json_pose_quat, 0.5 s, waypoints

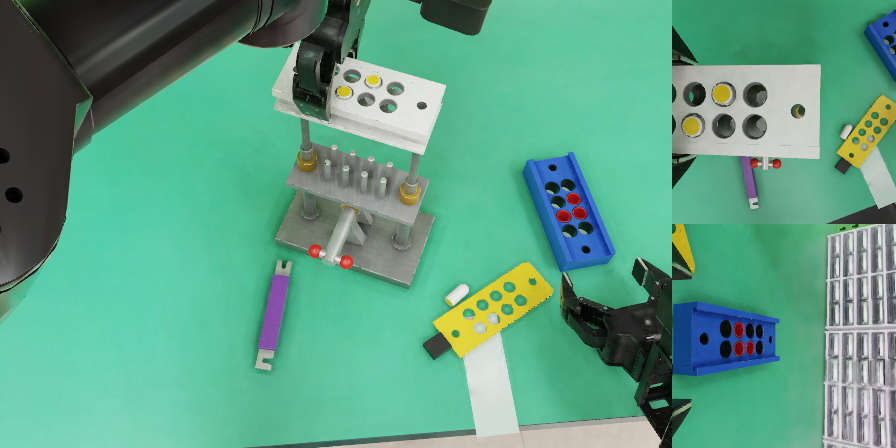R 498 -276 32, 93 15 -34, 16 -99 0, 85. L 590 38 284, -1 0 -100, -92 39 1, 60. Camera 150 52 831, 47 -2 -88, -5 -100 0
{"right": {"position": [0.498, -0.276, 0.032], "rotation": [0.048, -0.817, -0.065, -0.570], "gripper": 0.085}, "left": {"position": [0.590, 0.038, 0.284], "rotation": [0.001, 0.553, -0.833, -0.003], "gripper": 0.060}}

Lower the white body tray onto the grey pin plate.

{"right": {"rotation": [0.049, -0.818, -0.065, -0.569], "gripper": 0.086}, "left": {"position": [0.591, 0.034, 0.274], "rotation": [0.002, 0.553, -0.833, -0.003], "gripper": 0.018}}
